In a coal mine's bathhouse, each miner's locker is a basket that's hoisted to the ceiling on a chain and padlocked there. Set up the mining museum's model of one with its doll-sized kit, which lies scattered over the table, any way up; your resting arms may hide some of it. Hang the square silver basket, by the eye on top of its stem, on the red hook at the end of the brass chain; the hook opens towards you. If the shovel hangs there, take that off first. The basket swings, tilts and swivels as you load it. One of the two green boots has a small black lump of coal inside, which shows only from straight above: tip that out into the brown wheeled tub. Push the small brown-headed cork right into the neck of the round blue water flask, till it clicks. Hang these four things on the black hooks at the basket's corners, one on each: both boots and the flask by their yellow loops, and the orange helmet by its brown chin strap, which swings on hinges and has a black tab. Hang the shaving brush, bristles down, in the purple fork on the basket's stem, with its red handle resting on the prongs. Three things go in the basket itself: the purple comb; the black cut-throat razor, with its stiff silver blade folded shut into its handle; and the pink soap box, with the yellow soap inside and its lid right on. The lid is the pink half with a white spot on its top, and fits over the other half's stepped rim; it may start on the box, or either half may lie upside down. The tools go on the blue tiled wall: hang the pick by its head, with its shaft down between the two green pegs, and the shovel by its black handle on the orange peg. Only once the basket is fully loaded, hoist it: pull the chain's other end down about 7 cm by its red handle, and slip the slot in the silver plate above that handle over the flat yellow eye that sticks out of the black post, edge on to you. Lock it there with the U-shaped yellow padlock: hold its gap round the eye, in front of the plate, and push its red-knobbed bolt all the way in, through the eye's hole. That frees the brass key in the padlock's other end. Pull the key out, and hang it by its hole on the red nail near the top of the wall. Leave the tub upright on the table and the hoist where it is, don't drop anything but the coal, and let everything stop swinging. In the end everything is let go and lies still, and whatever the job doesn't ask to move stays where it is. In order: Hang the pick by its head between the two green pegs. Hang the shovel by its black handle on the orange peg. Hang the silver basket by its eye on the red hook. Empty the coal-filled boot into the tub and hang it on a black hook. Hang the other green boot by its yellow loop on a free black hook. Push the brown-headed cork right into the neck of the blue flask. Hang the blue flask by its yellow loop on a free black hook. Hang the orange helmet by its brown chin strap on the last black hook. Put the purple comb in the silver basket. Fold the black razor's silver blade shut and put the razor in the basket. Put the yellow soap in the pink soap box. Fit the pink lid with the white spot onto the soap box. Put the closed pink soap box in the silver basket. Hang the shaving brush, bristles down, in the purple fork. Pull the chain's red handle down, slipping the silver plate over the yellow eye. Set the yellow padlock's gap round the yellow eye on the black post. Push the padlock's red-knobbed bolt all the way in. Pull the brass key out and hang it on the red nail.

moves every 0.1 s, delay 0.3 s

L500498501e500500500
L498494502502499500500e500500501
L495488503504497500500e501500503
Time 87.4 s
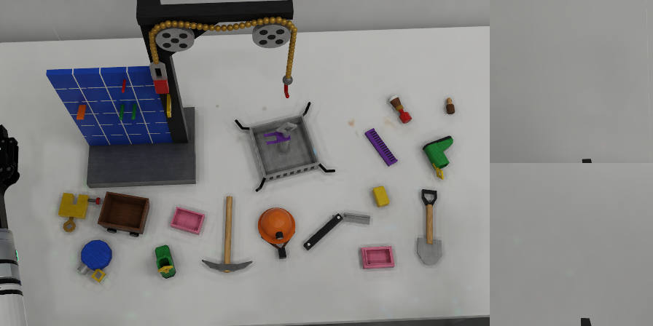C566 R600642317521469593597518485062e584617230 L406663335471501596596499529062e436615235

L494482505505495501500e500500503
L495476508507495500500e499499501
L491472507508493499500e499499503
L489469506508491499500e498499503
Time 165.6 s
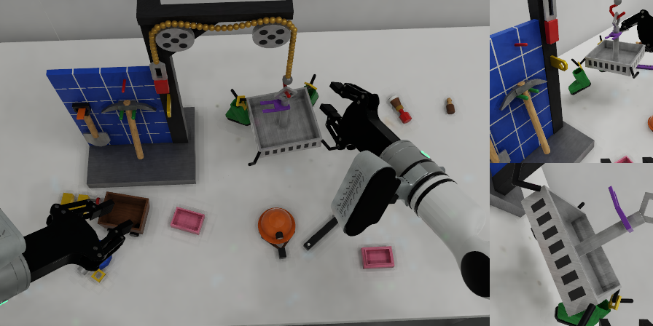C566 R530670354458539582536424554029e590613246 L457663306558559556569501428029e397563255

R548496510478509514500
R543501508478512513500
R548500512480515510500
R540503508482517509500
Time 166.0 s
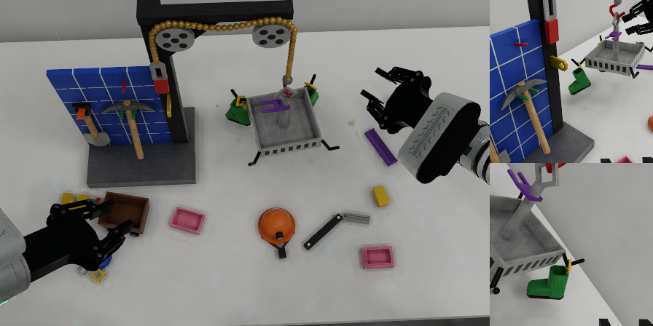C566 R544669356455551573555452568029e606600257 L457663306558559556569501428029e397563255

R536509504482517507500e497466526
R533513501483519505500e495475521
R529513500484521505500e493481519
R529513501485525503500
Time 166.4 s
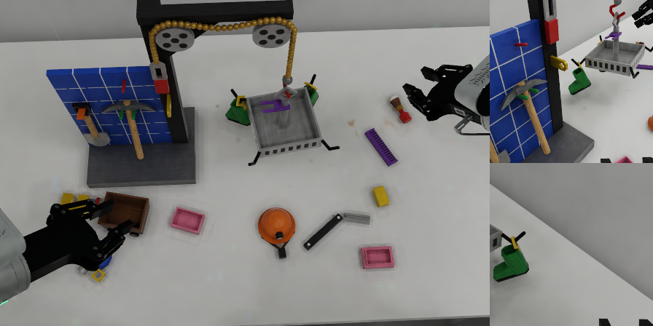C566 R561671359463566566576481562029e612581271 L457663306558559556569501428029e397563255

R533517500484529503500e497516495
R524515502489524500500e505541476
R519524494487529503500e508558467
R517535483485532502500e505566465
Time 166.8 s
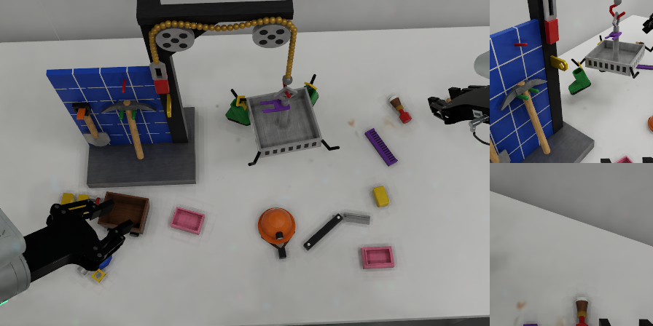C566 R572679357477579557591497541029e606571281 L457663306558559556569501428029e397563255

R516535484486534501500e503572464
R512529484488527501500e511571459
R506525482489520502500e517567457
R503523476489513503500e517558460
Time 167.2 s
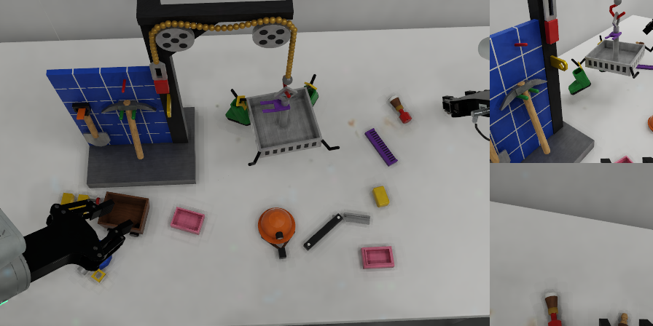C566 R578683358490583555598499520029e600571285 L457663306558559556569501428029e397563255

R507521473490509503500e510539471
R507515480494506502500
R498505494
R496500499
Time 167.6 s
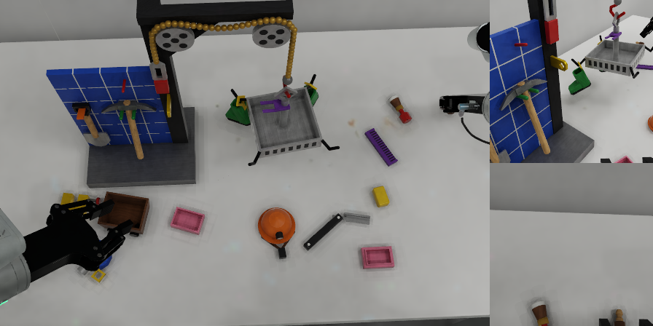C566 R580687357500587550600499502029e602583279 L457663306558559556569501428029e397563255

R497501499
R497501499
R498501499
R497500499
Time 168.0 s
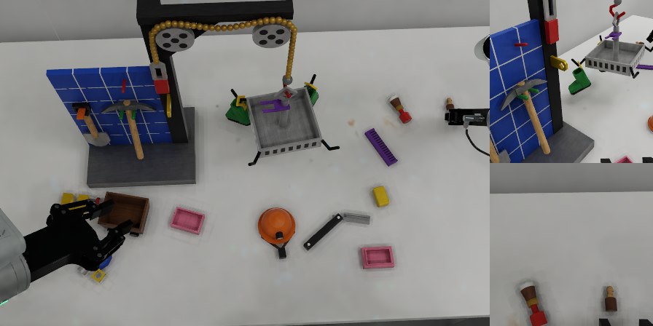C566 R581690354500588547600500499029e603586276 L457663306558559556569501428029e397563255

R499500500
hold
hold
hold
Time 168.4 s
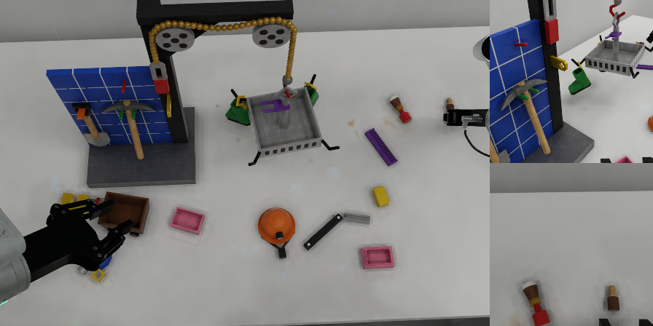C566 R581690354500588547600500500029e603586276 L457663306558559556569501428029e397563255

hold
R498503506
R497506512500501500500
R496505509
R496506506
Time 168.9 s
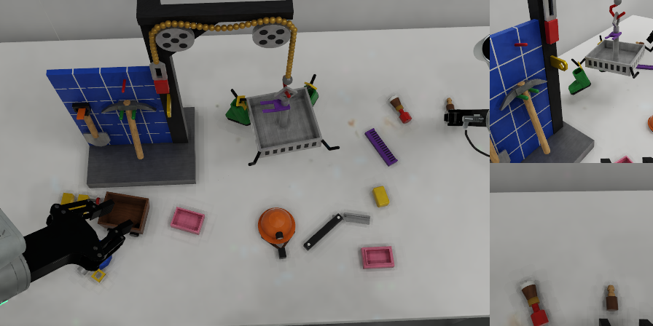C566 R581690355501588547600500500029e602587277 L457663306558559556569501428029e397563255

R499507506499501500500
R499506506
R497503504
R499504503
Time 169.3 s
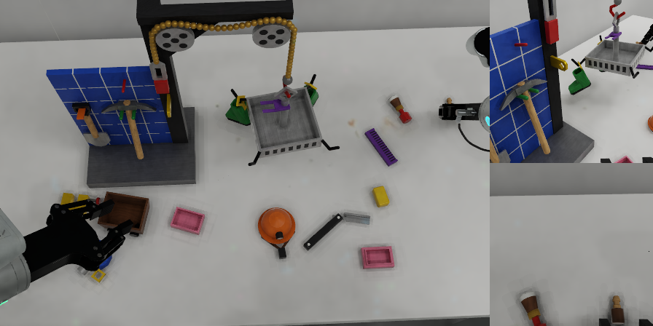C566 R581692358501588547600499498029e598588278 L457663306558559556569501428029e397563255

R500506504
R499506504
R498505502
R498502501
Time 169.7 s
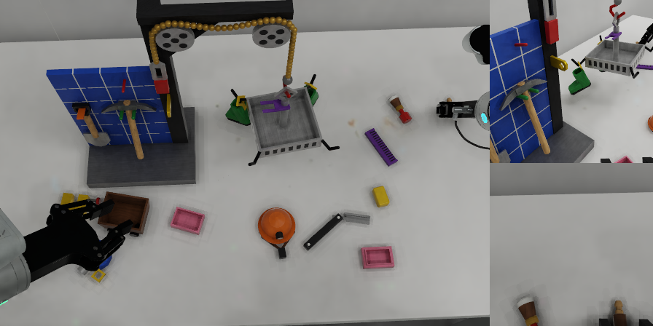C566 R581694360501589546600499498029e594590280 L457663306558559556569501428029e397563255

hold
R500500501501500500471
R500501501501500500471
R501502500500500500483
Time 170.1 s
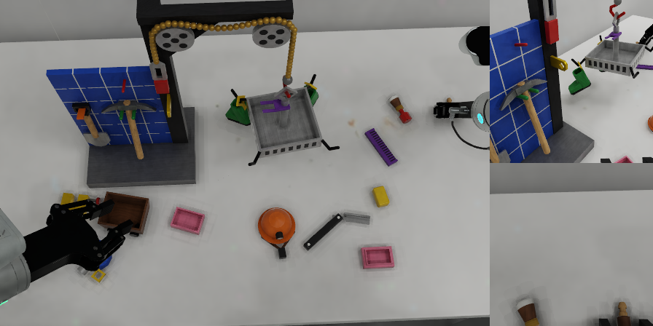C566 R580696360501589546600500498029e591591280 L457663306558559556569501428029e397563255

R502502500499500500490
R501502499499500500490
R501502498500501500490
R501502497
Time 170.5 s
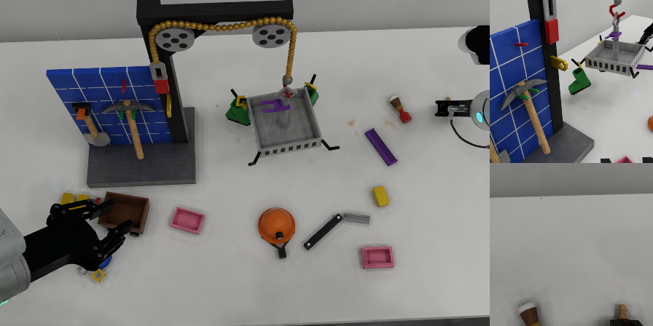C566 R580696361501588547600500498011e591591280 L457663306558559556569501428029e397563255

R501502498
R501501498
R501501498
R501501498
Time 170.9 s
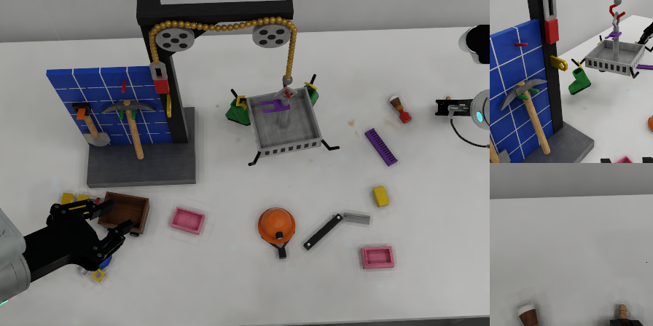C566 R580696361501588547600500498011e591591280 L457663306558559556569501428029e397563255

R501501498
R501501498
R501501498
R501501499
